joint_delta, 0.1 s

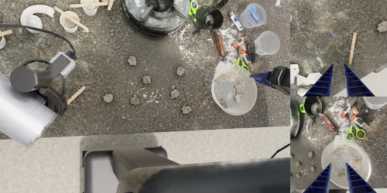R joints 2 -33 -29 -136 -62 107 -56, 274 -311 131, 38 24 -89, -29 -89 -36, 34. L joints 12 59 4 -143 54 89 89, 233 298 87, 23 -10 -97, -61 -79 -6, 27. Camera 147 204 734, 11 -25 -96, -4 -97 24

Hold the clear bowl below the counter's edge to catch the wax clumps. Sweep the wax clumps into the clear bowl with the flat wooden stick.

R541473486534461484507499 L466502439514481525497499
